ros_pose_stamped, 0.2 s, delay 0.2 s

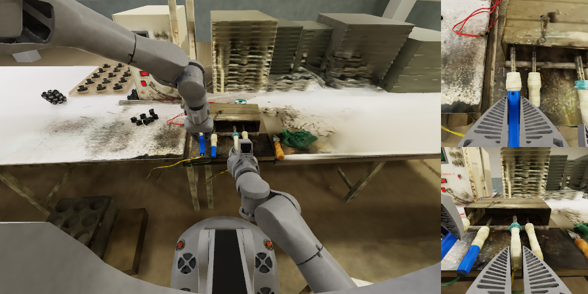R 319 -52 43, 92 2 -38, 2 -100 0, 22. L 367 98 55, 37 1 -93, 3 -100 0, 22. Camera -225 23 544, 75 0 -67, -1 -100 0
right_pose: {position: {x: 0.3188, y: -0.0519, z: 0.0433}, orientation: {x: -0.831, y: -0.009, z: -0.556, w: 0.005}}
right_gripper: {position: 0.0217}
left_pose: {position: {x: 0.3671, y: 0.0976, z: 0.0552}, orientation: {x: -0.982, y: -0.014, z: -0.190, w: 0.000}}
left_gripper: {position: 0.0215}

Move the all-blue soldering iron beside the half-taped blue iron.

right_pose: {position: {x: 0.3296, y: -0.0491, z: 0.0343}, orientation: {x: -0.832, y: -0.009, z: -0.555, w: 0.008}}
right_gripper: {position: 0.0000}
left_pose: {position: {x: 0.3839, y: 0.1005, z: 0.0391}, orientation: {x: -0.982, y: -0.008, z: -0.188, w: 0.002}}
left_gripper: {position: 0.0000}
